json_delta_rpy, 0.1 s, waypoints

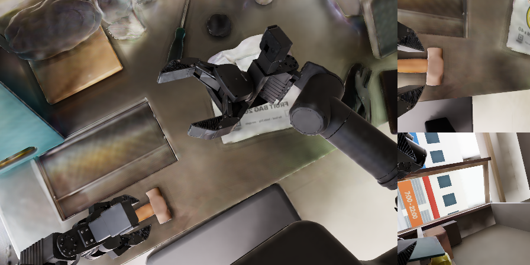R 369 -10 310, 10 89 45, 96 3 -26, 108. L 233 136 84, -1 -50 -87, -100 0 2, 54. Camera 202 11 944, 15 -8 -99, -46 -89 0

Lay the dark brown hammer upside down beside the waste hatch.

{"right": {"position": {"x": -0.1, "y": -0.1, "z": -0.4}, "rotation": {"roll": 0.1, "pitch": -0.2, "yaw": -0.3}}, "left": {"position": {"x": 3.1, "y": -1.1, "z": 43.1}, "rotation": {"roll": 0.1, "pitch": -0.8, "yaw": -0.1}}}
